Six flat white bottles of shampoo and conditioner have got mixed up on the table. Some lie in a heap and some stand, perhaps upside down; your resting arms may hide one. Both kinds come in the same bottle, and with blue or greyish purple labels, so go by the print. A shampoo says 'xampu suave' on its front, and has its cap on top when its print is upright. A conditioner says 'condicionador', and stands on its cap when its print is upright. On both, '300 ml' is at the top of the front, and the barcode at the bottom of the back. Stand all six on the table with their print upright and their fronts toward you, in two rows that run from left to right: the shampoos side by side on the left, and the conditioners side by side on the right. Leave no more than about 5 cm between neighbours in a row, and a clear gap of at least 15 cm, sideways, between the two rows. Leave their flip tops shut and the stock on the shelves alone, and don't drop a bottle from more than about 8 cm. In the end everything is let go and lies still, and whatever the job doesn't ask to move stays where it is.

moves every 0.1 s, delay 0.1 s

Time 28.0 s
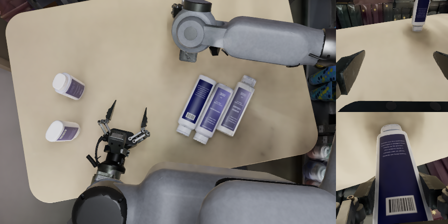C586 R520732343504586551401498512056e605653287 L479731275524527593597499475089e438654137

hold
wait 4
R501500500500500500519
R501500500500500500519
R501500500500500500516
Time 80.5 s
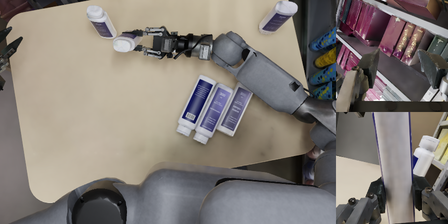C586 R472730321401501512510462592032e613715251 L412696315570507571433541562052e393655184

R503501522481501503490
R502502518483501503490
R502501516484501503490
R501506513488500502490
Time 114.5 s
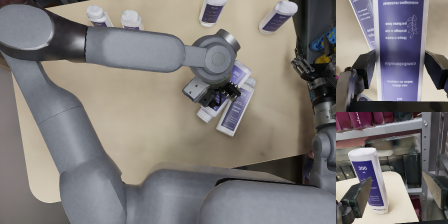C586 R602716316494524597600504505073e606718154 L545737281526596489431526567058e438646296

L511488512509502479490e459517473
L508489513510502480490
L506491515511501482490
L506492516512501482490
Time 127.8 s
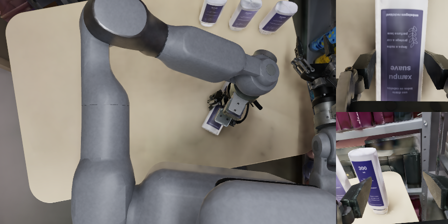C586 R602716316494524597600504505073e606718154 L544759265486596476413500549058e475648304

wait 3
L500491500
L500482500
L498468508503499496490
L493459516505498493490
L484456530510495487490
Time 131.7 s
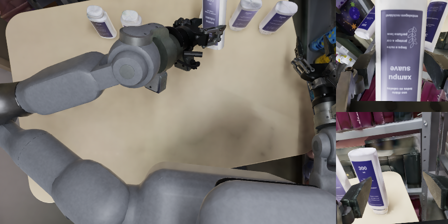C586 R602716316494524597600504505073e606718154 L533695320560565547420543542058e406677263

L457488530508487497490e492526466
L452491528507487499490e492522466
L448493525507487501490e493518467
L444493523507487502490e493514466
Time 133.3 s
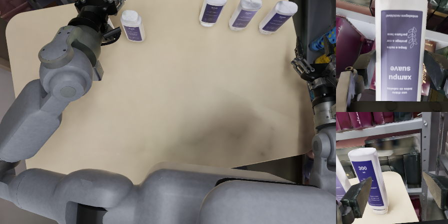C586 R602716316494524597600504505073e606718154 L471685344519550585403525507058e399692227

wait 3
L486501505503498501490
L472501510505496502490
L455507513506494502490e499503463
L443509516508494503490e499501455
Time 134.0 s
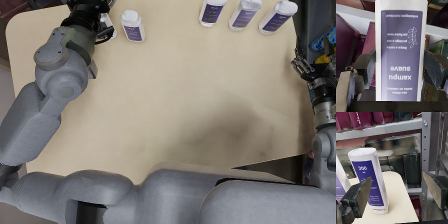C586 R602716316494524597600504505073e606718154 L464685347515545588403522505058e400695222

L435522511507494505490
L434530507506494504490
L442544496504495504490e506494445
L448551489504496505490e503483445
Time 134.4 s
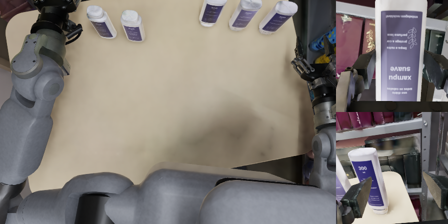C586 R602716316494524597600504505073e606718154 L440691351506534594401515501058e403698203

L466562480501499506490
L476565476500500505490
L491561477500501504490
L498559479500500503490
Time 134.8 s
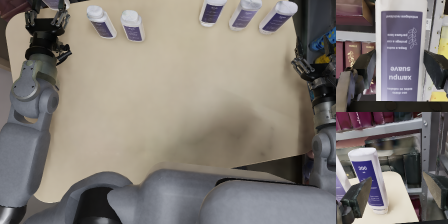C586 R602716316494524597600504505073e606718154 L427713345502529596400506500058e406694184

L508552483500500503490
L512548485500500503490
L510540490
L506537494
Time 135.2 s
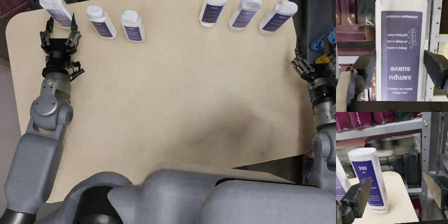C586 R602716316494524597600504505073e606718154 L430732339501528596400501501058e409695179

L501528498
L499523499
L499517499
L500512499
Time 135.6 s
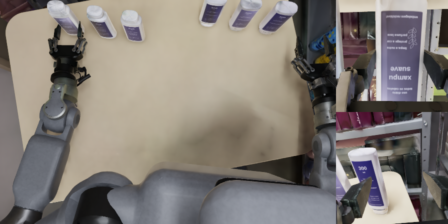C586 R602716316494524597600504505073e606718154 L431742338501528596400501501058e411698179

L500506500
hold
hold
hold
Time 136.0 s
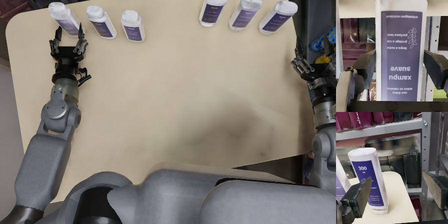C586 R602716316494524597600504505073e606718154 L431745338501528596400501501058e411698180

hold
L501500500501500501516
L501500500501500501516
L500501500500500500514
L499503498499500500506
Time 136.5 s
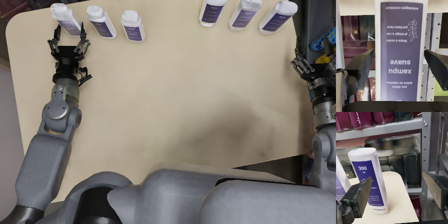C586 R602716316494524597600504505073e606718154 L431744338501527596400500501069e411699180

L499503498
L500502499
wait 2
L500498491
L500496482
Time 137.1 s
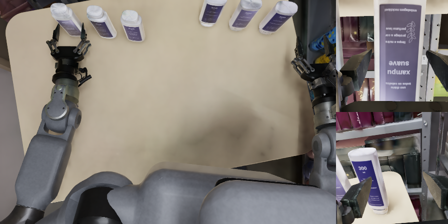C586 R602716316494524597600504505073e606718154 L431744337501527596400500501072e412698178

L501489469
L501485460
L501480460
L500477463
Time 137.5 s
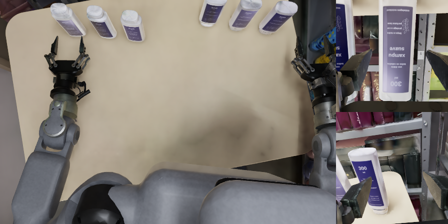C586 R602716316494524597600504505073e606718154 L431740325501528596400500501072e413690168

L501478472
L501483478
L501490489
L500496497
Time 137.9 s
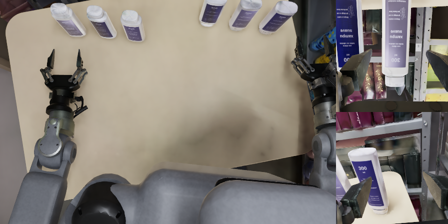C586 R602716316494524597600504505073e606718154 L431733314501528596400500501072e417680158

hold
hold
hold
hold
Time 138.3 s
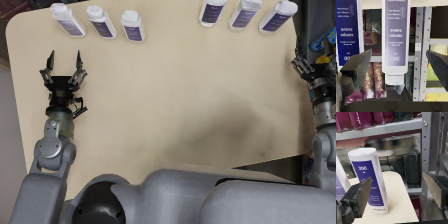C586 R602716316494524597600504505073e606718154 L431733314501528596400500501072e417679157

hold
hold
hold
hold
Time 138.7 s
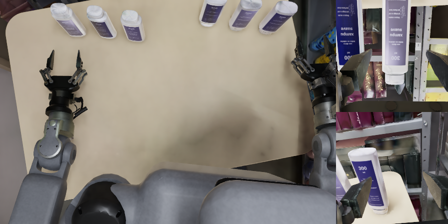C586 R602716316494524597600504505073e606718154 L431733314501527596400500501072e417679157

hold
hold
hold
hold
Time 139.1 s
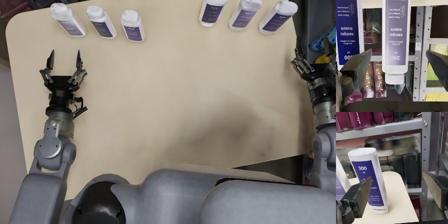C586 R602716316494524597600504505073e606718154 L431733314501527596400500501072e417679157

done
